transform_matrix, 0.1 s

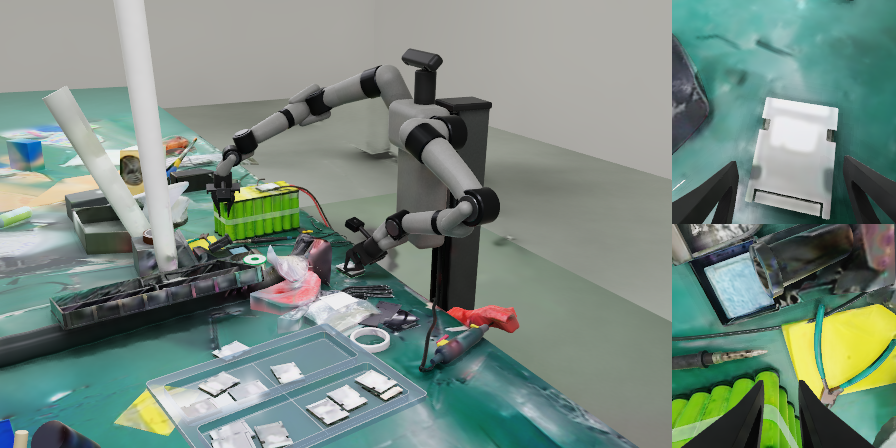R 521 -297 130, 3 -2 -100, 99 -14 3, 22. L 195 6 35, 35 -60 -72, -86 -51 1, 68. Camera 839 1715 828, -31 -89 -34, -95 32 0
right matrix: 0.141 0.990 0.026 0.521 0.990 -0.141 -0.020 -0.297 -0.016 0.029 -0.999 0.130; gripper: 0.022
left matrix: 0.368 -0.860 0.352 0.195 -0.614 -0.510 -0.602 0.006 0.698 0.005 -0.716 0.035; gripper: 0.068

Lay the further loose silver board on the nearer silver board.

right matrix: 0.140 0.990 0.028 0.521 0.990 -0.140 -0.019 -0.297 -0.015 0.030 -0.999 0.130; gripper: 0.023
left matrix: 0.388 -0.869 0.308 0.206 -0.638 -0.495 -0.590 0.035 0.665 0.033 -0.747 0.050; gripper: 0.069
